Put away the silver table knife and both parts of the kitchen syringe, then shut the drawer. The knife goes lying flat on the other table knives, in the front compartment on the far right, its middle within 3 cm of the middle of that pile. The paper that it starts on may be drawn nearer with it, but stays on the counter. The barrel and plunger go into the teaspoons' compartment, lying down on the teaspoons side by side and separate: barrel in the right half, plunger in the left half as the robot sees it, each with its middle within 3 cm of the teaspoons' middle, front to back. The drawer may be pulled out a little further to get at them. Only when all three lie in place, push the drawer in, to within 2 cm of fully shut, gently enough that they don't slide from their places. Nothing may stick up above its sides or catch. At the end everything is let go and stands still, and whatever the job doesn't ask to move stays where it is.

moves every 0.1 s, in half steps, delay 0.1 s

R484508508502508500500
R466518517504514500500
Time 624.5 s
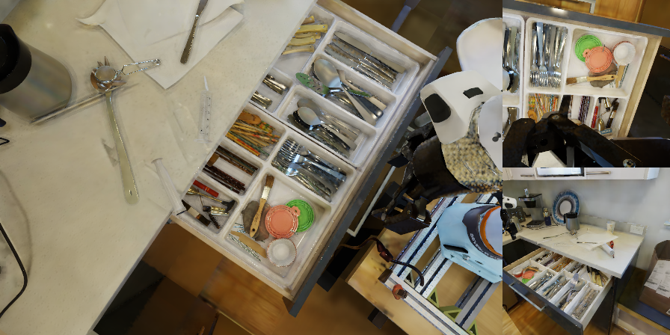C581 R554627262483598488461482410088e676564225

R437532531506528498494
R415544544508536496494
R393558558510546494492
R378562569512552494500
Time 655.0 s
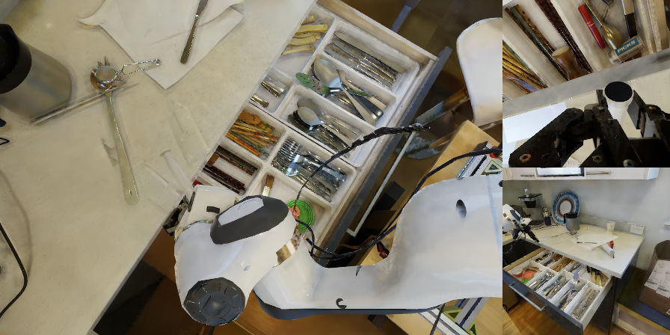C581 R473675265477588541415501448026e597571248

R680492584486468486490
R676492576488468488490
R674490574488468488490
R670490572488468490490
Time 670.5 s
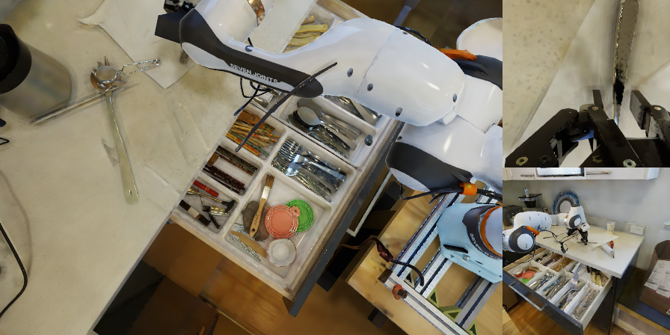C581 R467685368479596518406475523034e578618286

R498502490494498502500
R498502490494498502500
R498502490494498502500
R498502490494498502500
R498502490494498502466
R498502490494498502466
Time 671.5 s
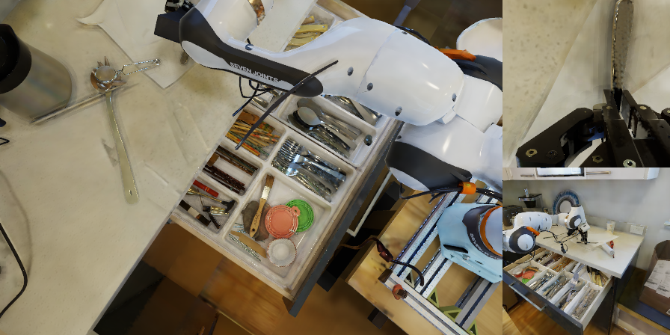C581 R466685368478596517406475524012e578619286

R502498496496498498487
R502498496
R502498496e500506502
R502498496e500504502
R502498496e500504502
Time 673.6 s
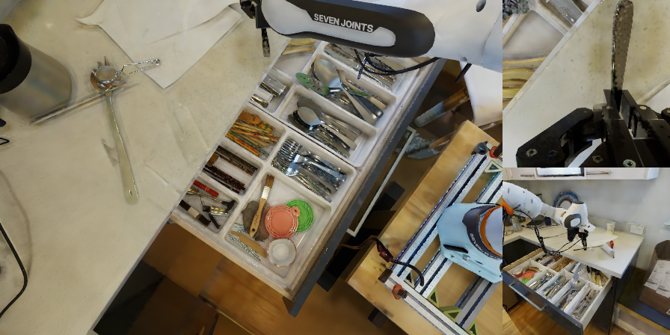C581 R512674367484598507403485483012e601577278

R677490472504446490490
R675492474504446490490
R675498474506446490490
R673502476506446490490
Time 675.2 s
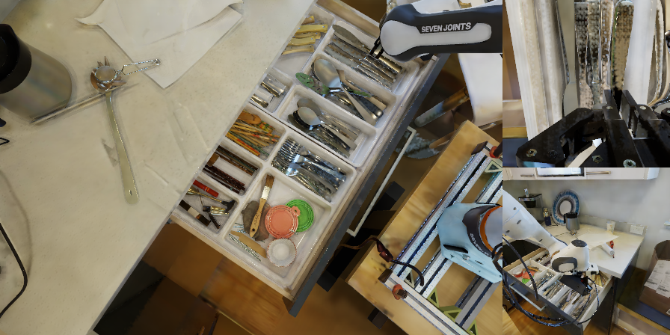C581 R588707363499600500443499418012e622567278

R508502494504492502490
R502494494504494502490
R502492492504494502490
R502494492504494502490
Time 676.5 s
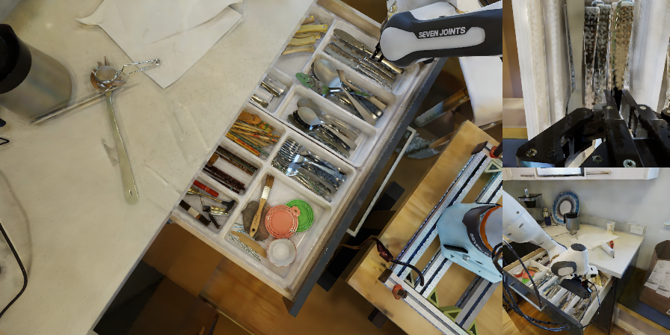C581 R590709363499600501445501416012e621567279

R500490492
R500492496
R498496498
hold
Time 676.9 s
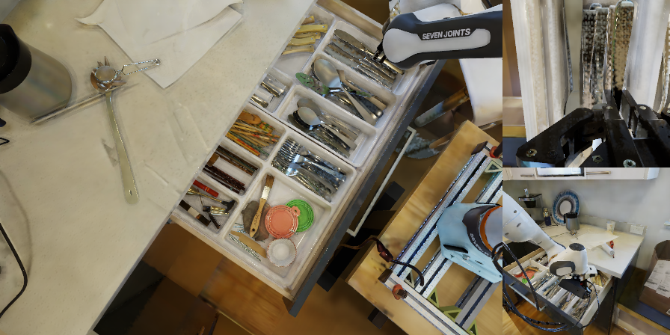C581 R590708362498600502446501416012e622567278

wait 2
R502518502500498500490
R504536504
R508558506500496500490
R510578510498496500490
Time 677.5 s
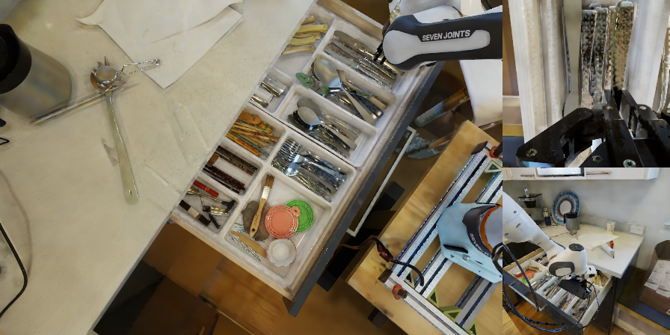C581 R590709362498600502447501415012e622567279

R510580512
R508574514
R502562516
R498550516
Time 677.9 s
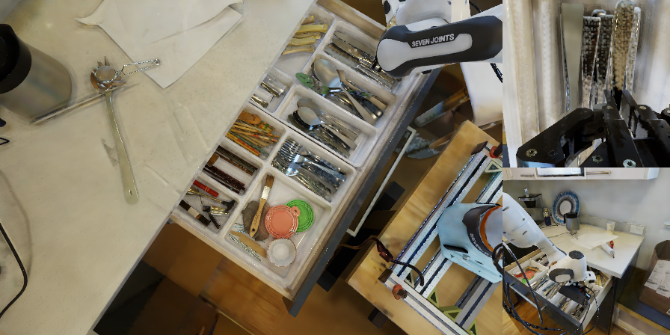C581 R592718361498600502448500414012e619570283

R494536518
R494526520
R494518520
R496514520
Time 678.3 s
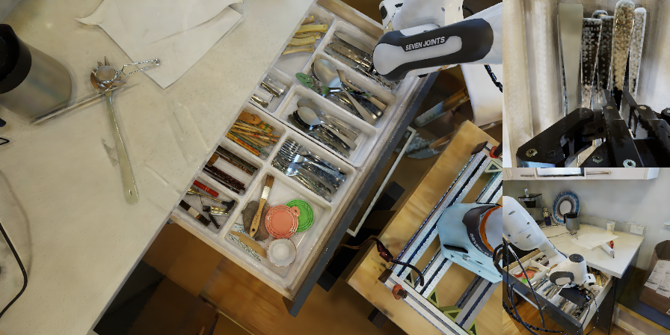C581 R592722361498600501448500414012e618572285

R496514518
R498514516
R498516516
R498514514
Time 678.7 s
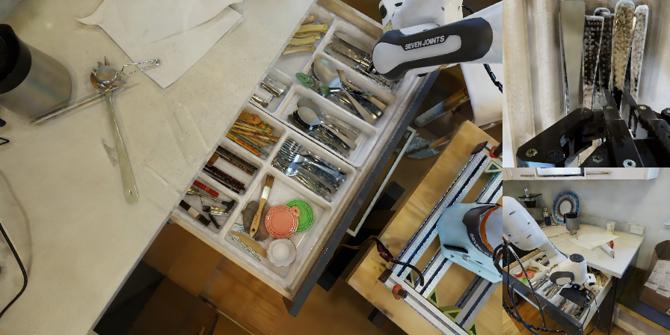C581 R592722361498600502448500414012e618572286

R498512512
R496512510
R496510510
R498510510
R498510510
R498510510
R498510510
R498510510
R498510510
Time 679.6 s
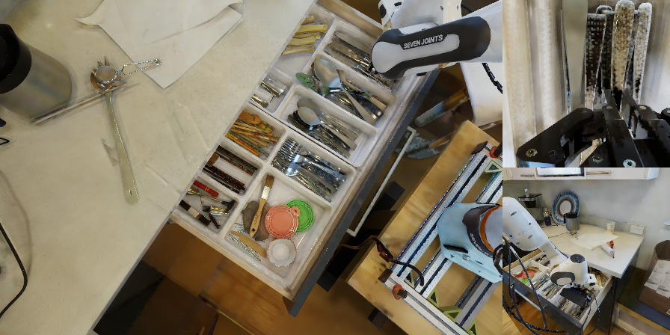C581 R592723362498600502448500414012e617573286

R498508506
R500504504
hold
hold
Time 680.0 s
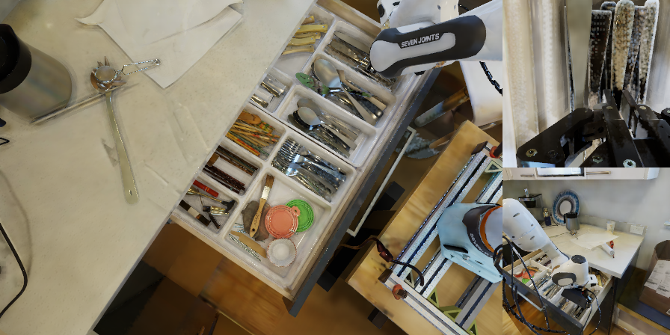C581 R591724363498600501448500415012e617574287

hold
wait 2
R500500498500498500514
R500500498500498500509
R500500498500500500509
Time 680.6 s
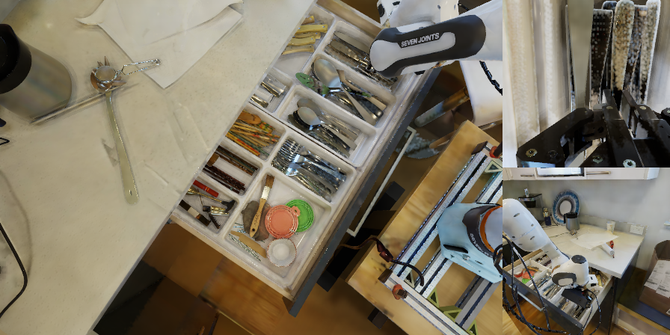C581 R591724363498600502448500414016e617574288

hold
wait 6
R500476498
R500454498
R502418496
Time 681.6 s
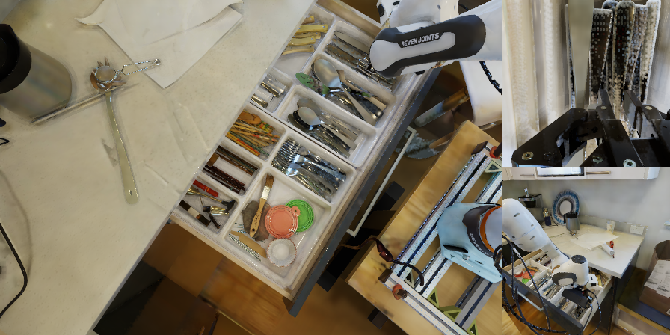C581 R591723364498600502449500414021e617573287

R504388492
R508356486498500498493
R510338480496500496493
R521342448494502492488
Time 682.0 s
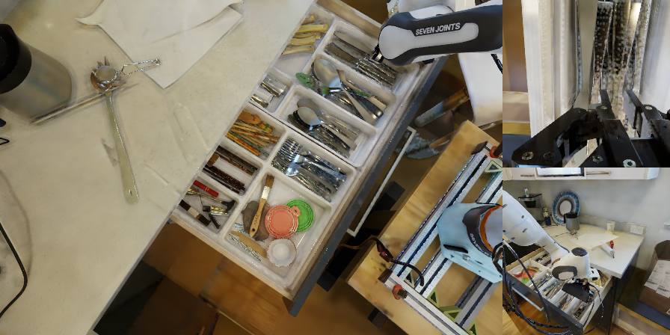C581 R590710366496600502449500414018e622568281

R536356419494502490494
R553400381492504486493
R567442351490504482500
R576472334488504480500
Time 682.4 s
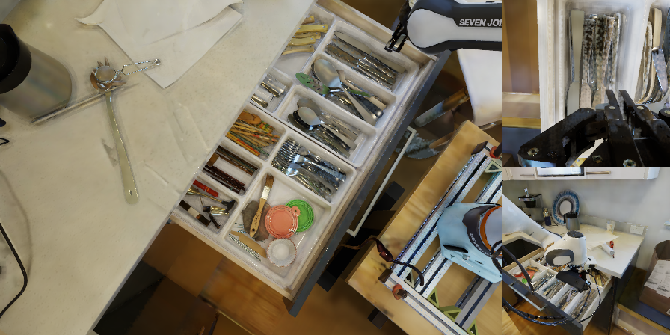C581 R593691359499600500449500414008e632560268

R578488328490504480500
R576490328490504482500
R576488330492504482500
R574486330492504482495
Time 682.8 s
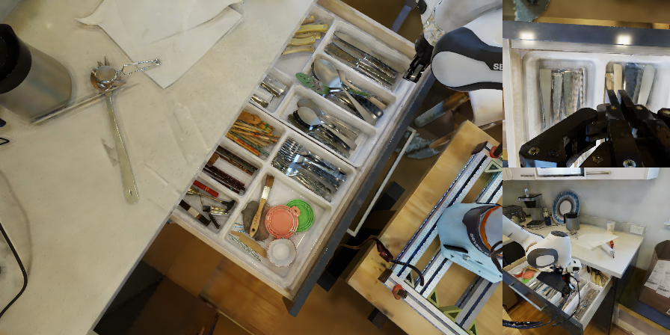C581 R603690337508599493448499415007e642556255

R574484332492504482495
R574488336494504482495
R576492342496502482500
R565524369498502484500
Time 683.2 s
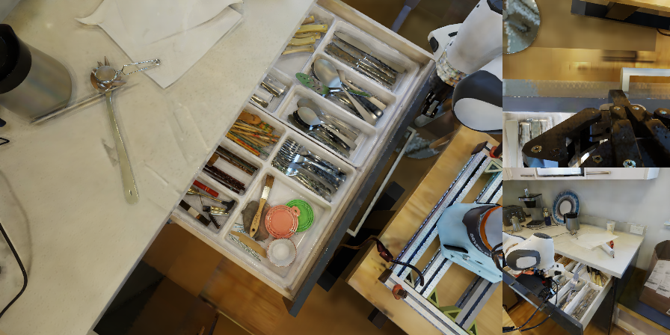C581 R612690315516598487447497415001e652556241

R552556395500502486500
R533584437502502488500
R517604470504502492500
R506602492504502494500
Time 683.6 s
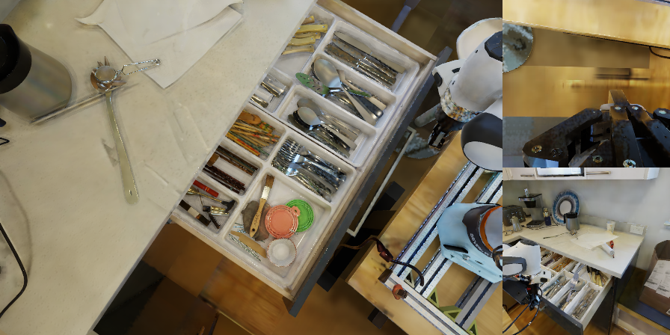C581 R617697300519597485446498416000e656557235

R502600500500500492500
R504572504500500492500
R504546504500500492500
R502524506502500492500
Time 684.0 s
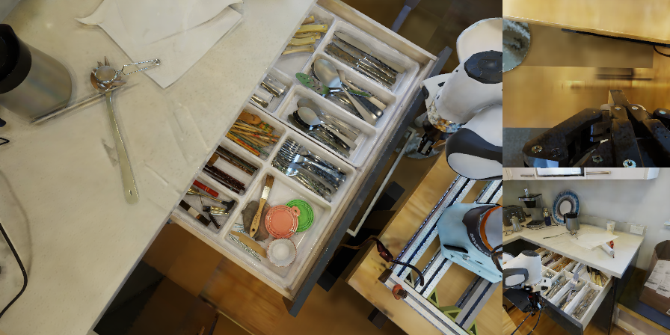C581 R618709299520597485446498416000e648555245

R500510506504500494500
R500504506504500496500
R500502504
R500504502
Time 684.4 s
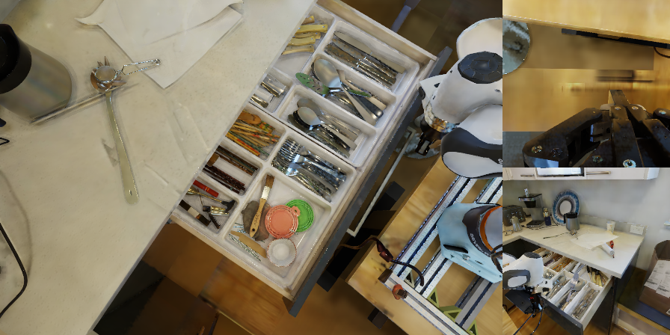C581 R618710300521597484446498416000e645555248

hold
R502504502
R502504502
R502504502
R502504502
R502504502
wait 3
